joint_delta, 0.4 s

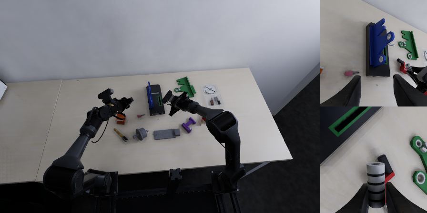R joints 32 118 -76 -29 25 0, 438 -79 76, 54 8 -84, 71 -58 40, 18. L joints -11 72 -49 -28 27 -10, 340 190 245, 69 -33 -64, 9 -84 54, 39. Camera -173 20 1005, 54 0 -84, -2 -100 -1

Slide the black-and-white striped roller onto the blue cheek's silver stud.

R486585374433409166482 L500500500500500500499
